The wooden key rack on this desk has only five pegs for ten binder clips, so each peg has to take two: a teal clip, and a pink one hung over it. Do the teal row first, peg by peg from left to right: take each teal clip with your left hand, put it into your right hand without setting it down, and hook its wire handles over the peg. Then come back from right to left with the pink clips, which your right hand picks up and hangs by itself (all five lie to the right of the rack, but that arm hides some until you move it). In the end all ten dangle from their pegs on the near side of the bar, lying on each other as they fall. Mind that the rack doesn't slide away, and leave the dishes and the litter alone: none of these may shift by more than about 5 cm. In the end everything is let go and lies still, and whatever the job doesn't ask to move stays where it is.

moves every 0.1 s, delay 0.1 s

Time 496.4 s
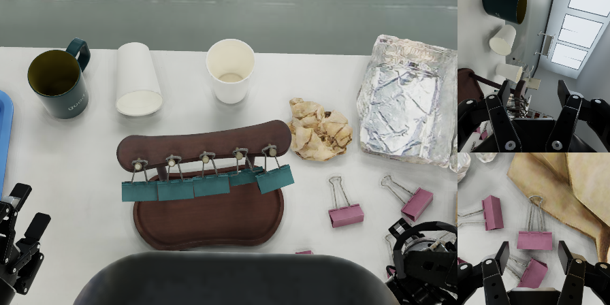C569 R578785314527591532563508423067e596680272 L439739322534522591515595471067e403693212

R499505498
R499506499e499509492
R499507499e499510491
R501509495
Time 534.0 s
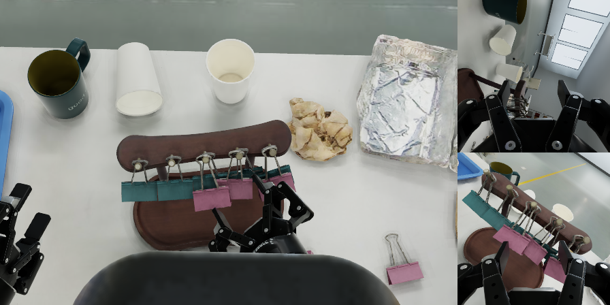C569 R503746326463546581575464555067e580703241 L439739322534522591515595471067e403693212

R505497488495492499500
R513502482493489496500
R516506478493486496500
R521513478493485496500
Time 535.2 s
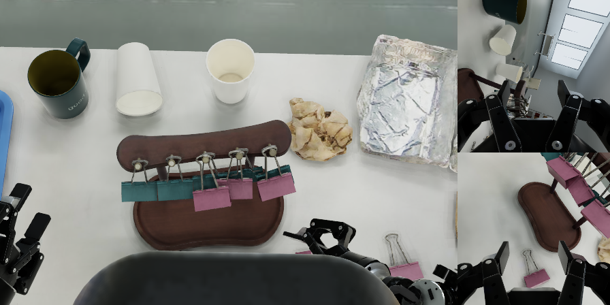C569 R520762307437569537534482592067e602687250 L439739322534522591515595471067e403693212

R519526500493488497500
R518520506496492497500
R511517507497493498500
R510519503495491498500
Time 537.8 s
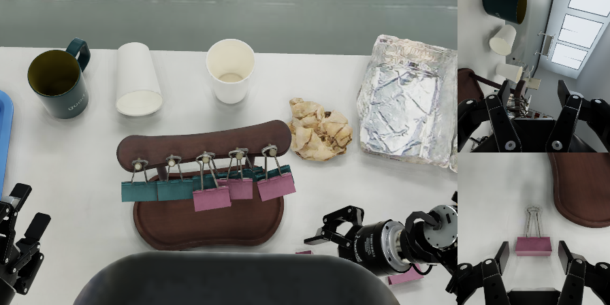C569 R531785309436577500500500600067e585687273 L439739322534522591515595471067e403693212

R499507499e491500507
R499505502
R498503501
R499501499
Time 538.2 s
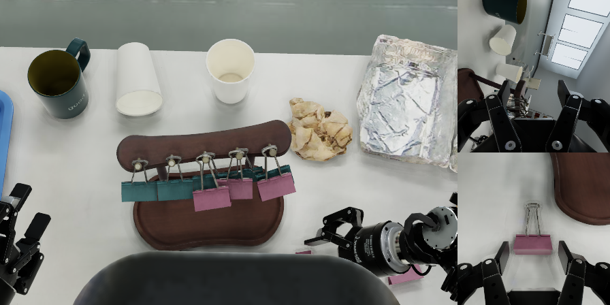C569 R531787309436577500500500600067e583688275 L439739322534522591515595471067e403693212

R499501498
hold
hold
R500500498
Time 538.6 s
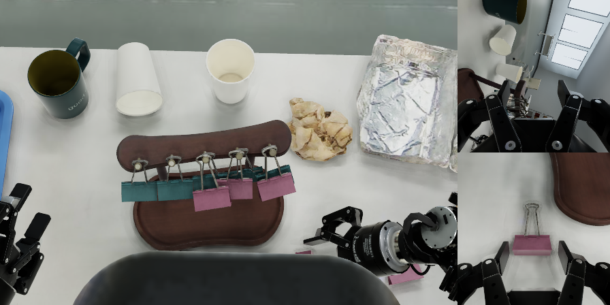C569 R531788309436577500500500600067e583688275 L439739322534522591515595471067e403693212

hold
hold
hold
hold
R500500500500500500460
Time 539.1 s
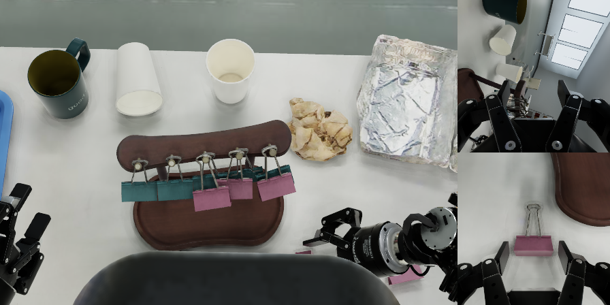C569 R531788308436577500500500600067e583688275 L439739322534522591515595471067e403693212

R500500500500500500460
R500500500500500500460
R500500500500500500460
R500500500500500500460
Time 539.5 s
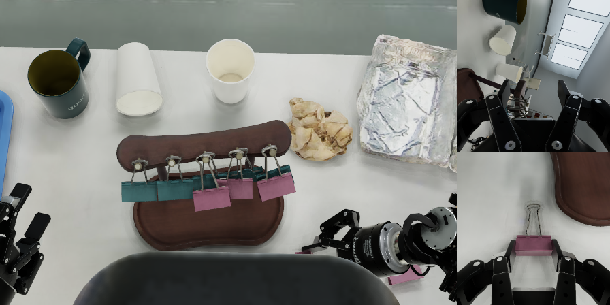C569 R531787308436577500500500600050e583688275 L439739322534522591515595471067e403693212

R500500500500500500460
R500490500
R500479500
R499471501505504501490
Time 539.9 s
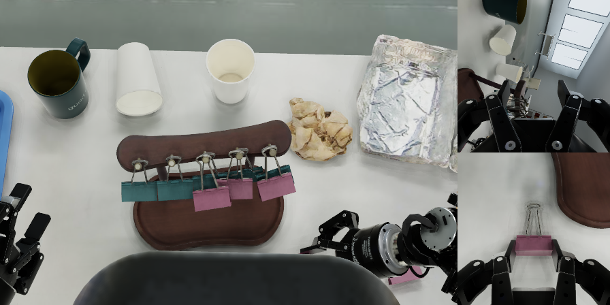C569 R530784307436577499500501600050e588685274 L439739322534522591515595471067e403693212

R496468500508508502490
R488460494509510504490
R480454493511511504490e532478485
R473453493510511504490e521485488
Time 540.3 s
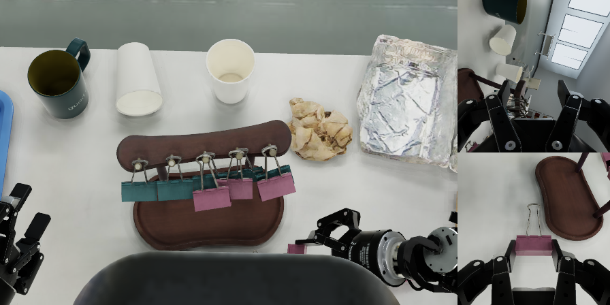C569 R524768307434573520514486598050e600678269 L439739322534522591515595471067e403693212

R469454496510511504490
R464456502510512504490
R461459504510512505490
R457461510510511506490
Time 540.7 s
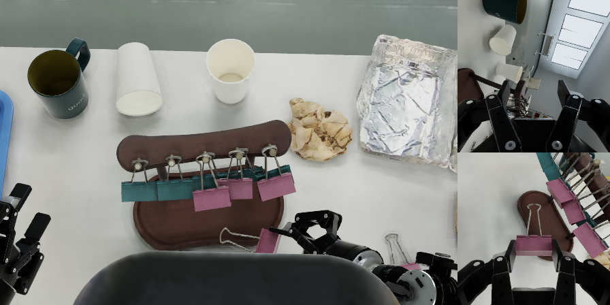C569 R511750309438565543533471590050e602678266 L439739322534522591515595471067e403693212

R456464513509511506490
R460471516507510505490
R466480514505508504490
R473485514505507504490
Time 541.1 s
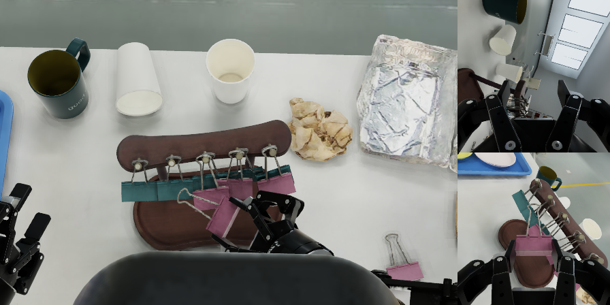C569 R497739317443556560548463580050e593686267 L439739322534522591515595471067e403693212

R478489510503506503490
R484494510502506502490
R487497511502506502490e481517491
R490500509502505501490e483516489
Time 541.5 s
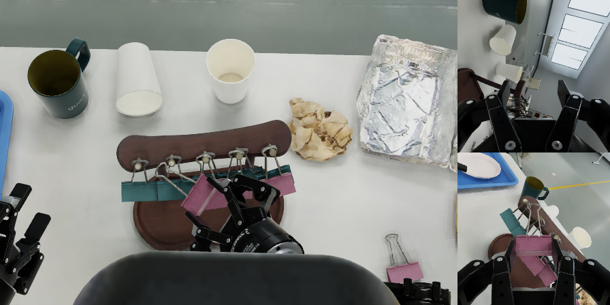C569 R492736323448551568556460573050e585692267 L439739322534522591515595471067e403693212

R491502504501504501490
R493500505501503501490
R494499506501503501490
R495499506501503501490
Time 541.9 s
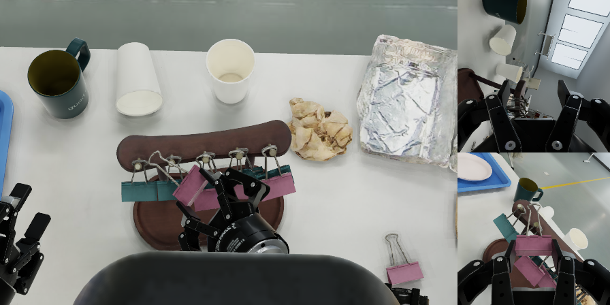C569 R489736325451550571560460569050e580697265 L439739322534522591515595471067e403693212

R494499505501503501490e489509491
R495499506501503501490e489510489
R495501501
R497500500
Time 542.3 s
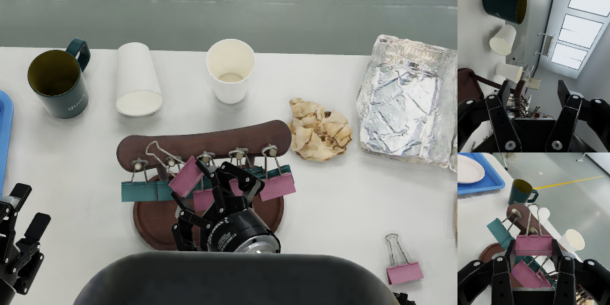C569 R488736327453549574563460567050e577699263 L439739322534522591515595471067e403693212

hold
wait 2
R499503502
R499507504
R500508505
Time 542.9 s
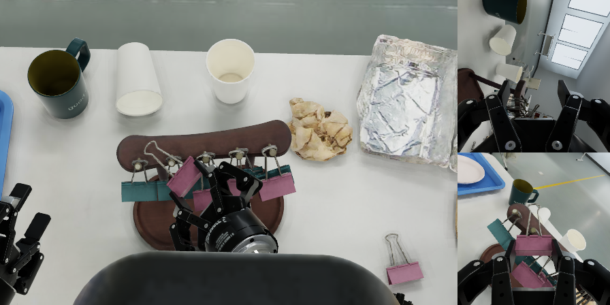C569 R487738328453549574563460567050e576699263 L439739322534522591515595471067e403693212

R500507504
R502507503
R504507501e501503493
R508506499e505503490
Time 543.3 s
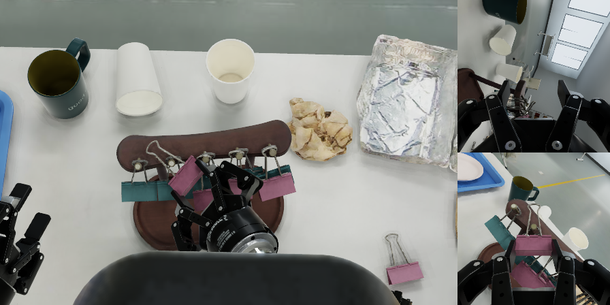C569 R488740329453548574563459567050e576699262 L439739322534522591515595471067e403693212

R509507495
R509505496
R505503497
R505502498
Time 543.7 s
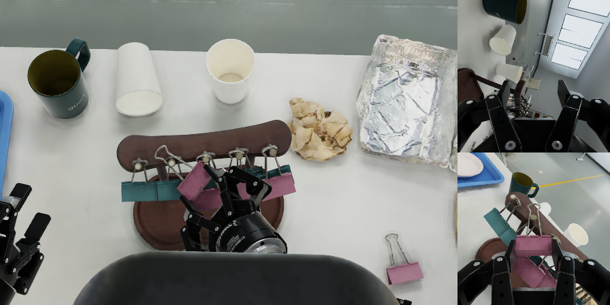C569 R491743328453549573563460567050e578700259 L439739322534522591515595471067e403693212

R505501497
R506502497e504502491
R506503497e504503490
R506504496
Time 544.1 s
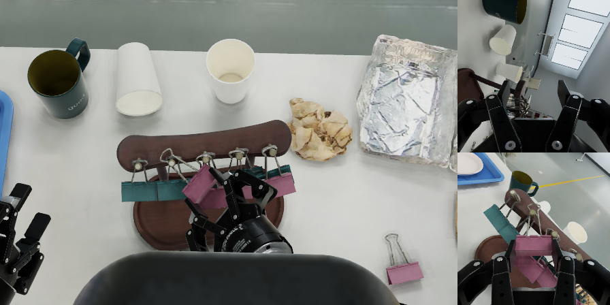C569 R493743326453549574563460567050e579700257 L439739322534522591515595471067e403693212

R504502498
hold
hold
hold
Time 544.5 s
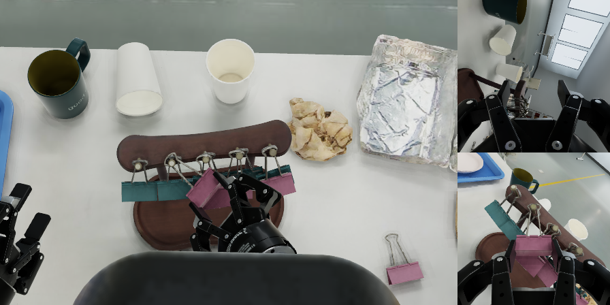C569 R494744326453549573563460567050e580700256 L439739322534522591515595471067e403693212

R500499500501500500519
R500499500501500500519
R500500500500500500516
hold
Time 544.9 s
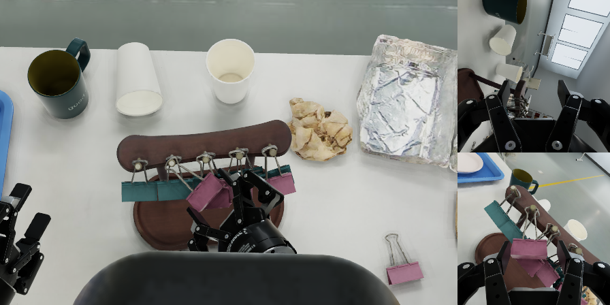C569 R494744326453549574563459567067e580700256 L439739322534522591515595471067e403693212

hold
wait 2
R509499494498504501500
R518497488496507503500
R527503485495508504500
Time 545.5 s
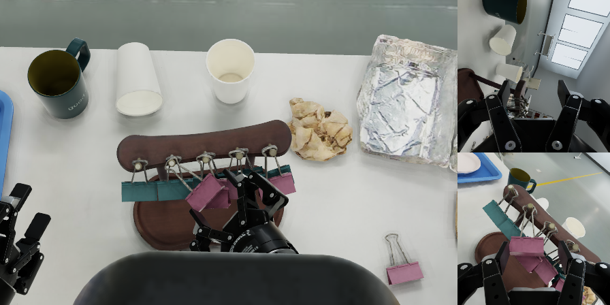C569 R497742324456549575567463564067e582701252 L439739322534522591515595471067e403693212

R533509487495508504500
R534511488495507503500e516499467
R535512490496507502500e514497467
R534515487495506503500
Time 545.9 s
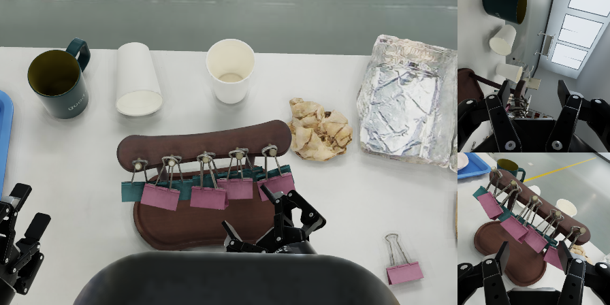C569 R510745319461551577576470558067e588699242 L439739322534522591515595471067e403693212

R532514489496505502500
R534515492496505501500
R534516492496506502500e512492477
R534515492497505501500e510492477
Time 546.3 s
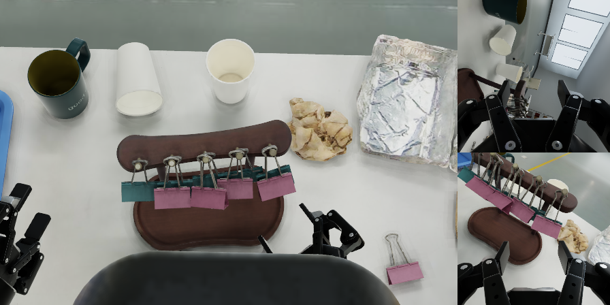C569 R523750316465553577581476553067e594696234 L439739322534522591515595471067e403693212

R532518490496505502500
R534517492496505502500
R533517492497504501500
R533517493497505501500
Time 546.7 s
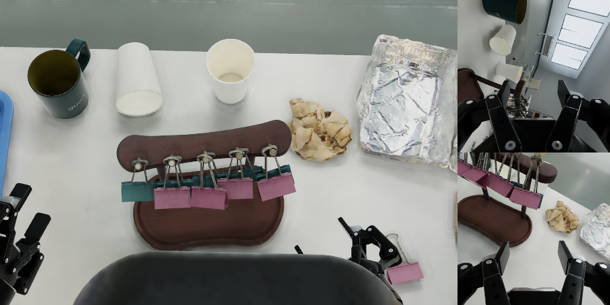C569 R535756313468555577585481549067e598692227 L439739322534522591515595471067e403693212

R533519493496505501500
R531517493497505501500
R532518494497505502500
R532520493496505502500
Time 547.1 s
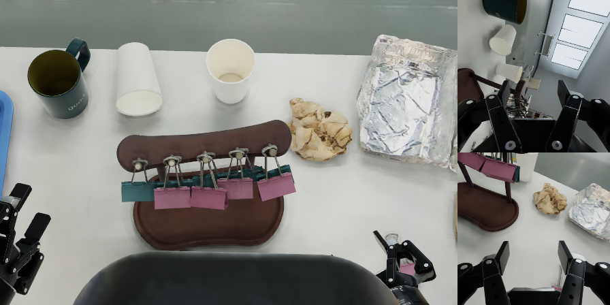C569 R548763310471557577589487543067e601689225 L439739322534522591515595471067e403693212

R532519494496505501500
R530519494496506502500
R529520495497506502500
R525519495497505502500
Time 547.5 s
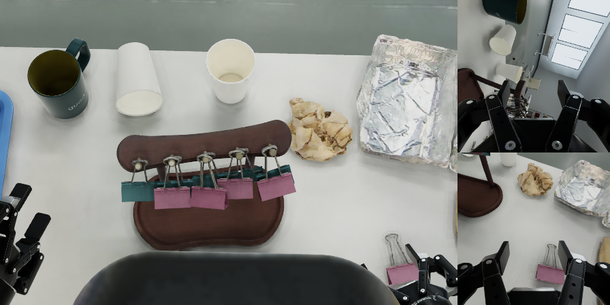C569 R560770308476560577593491536067e602688223 L439739322534522591515595471067e403693212

R516513497497504502500
R511512498498504502500
R508513498498504502500
R507513499497504502500
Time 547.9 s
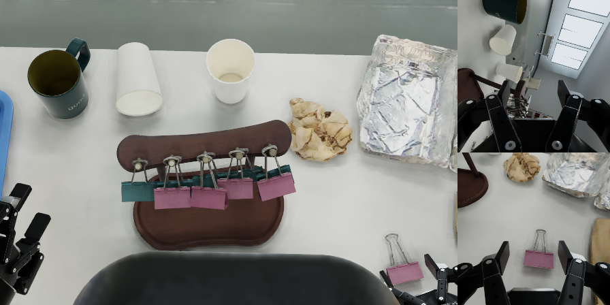C569 R566776306479562576595495531067e601689223 L439739322534522591515595471067e403693212

R505509501498503502500
R504507501499503501500
R503506500e494505497
R502505500499502502500
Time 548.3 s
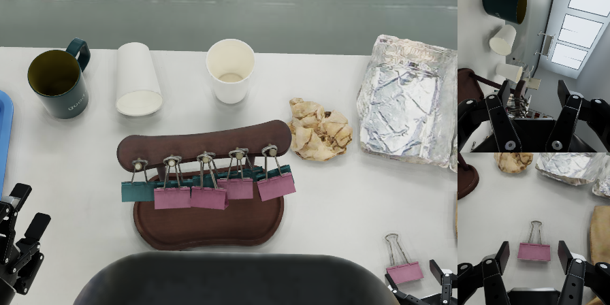C569 R569779307481563575596497527067e599690223 L439739322534522591515595471067e403693212

R502507498498502502500
R503507499499502501500
R502505500500502501500
R500502500
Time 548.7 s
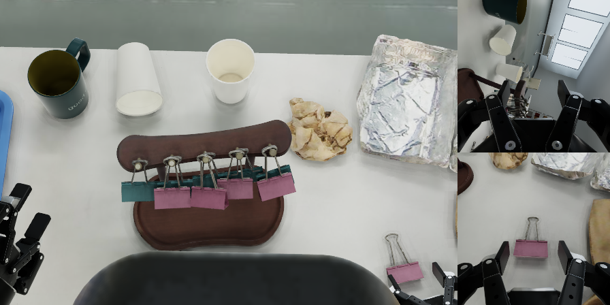C569 R570782306481564575597499525067e598691223 L439739322534522591515595471067e403693212

hold
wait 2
R499504501
R499508500
R499508500
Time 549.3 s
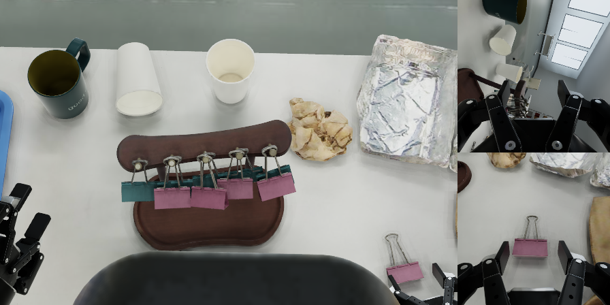C569 R570783306482564575597500524067e597692224 L439739322534522591515595471067e403693212

R498505500
R498505501
R498506501
R499506500
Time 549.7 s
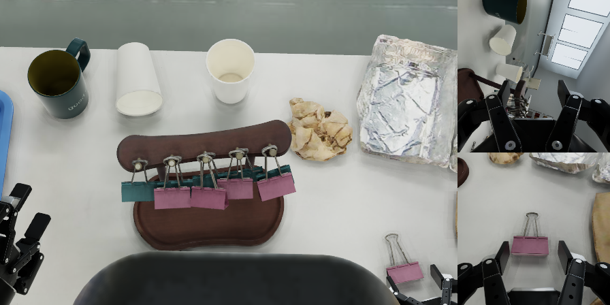C569 R570786306482564575597500524067e595694225 L439739322534522591515595471067e403693212

R499506500
R499504500
R498501501
hold
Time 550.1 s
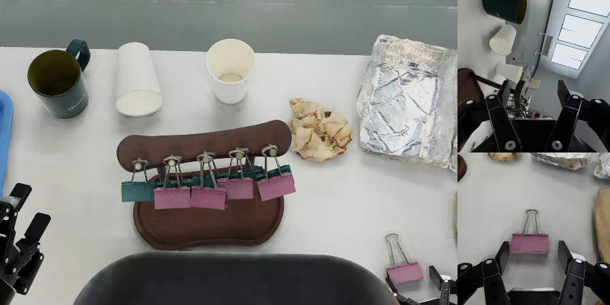C569 R570787306482564575597500524067e594695225 L439739322534522591515595471067e403693212

hold
hold
R499500500499500500460
R499500500499500500460
R501500500500500500460
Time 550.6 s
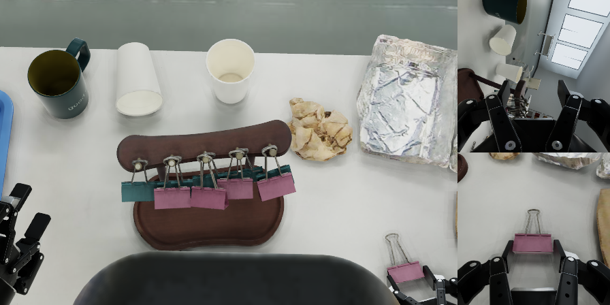C569 R569787306481564574597500524050e594695225 L439739322534522591515595471067e403693212

R501500500500500500460
R500500500500500500460
R500500500500500500460
R500490500
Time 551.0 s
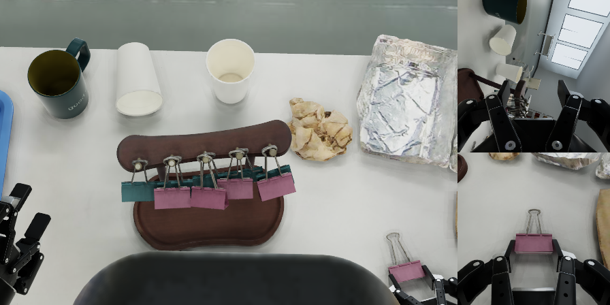C569 R569787306481564575597500524050e595694225 L439739322534522591515595471067e403693212

R500479500
R498474497502496500490
R495473494505492500490
R483468490507489500490
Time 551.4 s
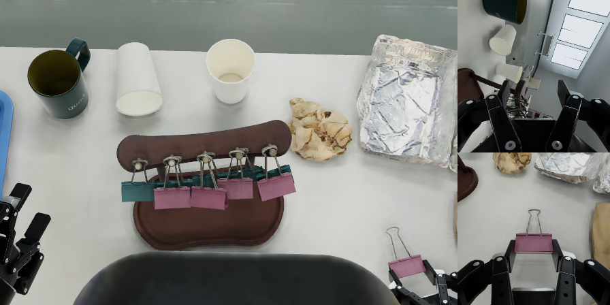C569 R567777306477561576596499530050e600690222 L439739322534522591515595471067e403693212

R472464487507487501490
R465465489507488501490
R463467493507489500490
R457470496507490501490
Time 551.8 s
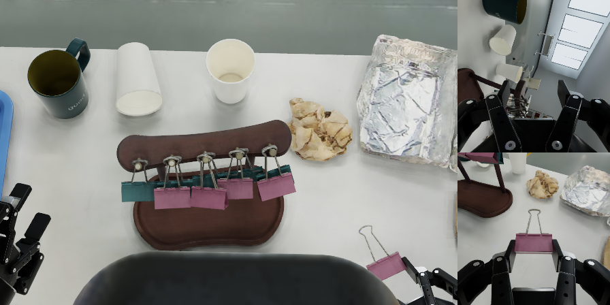C569 R555764303464553577590496544050e603685220 L439739322534522591515595471067e403693212

R456472499507491501490
R460477501506493501490
R465480505506495501490
R467483505505495501490
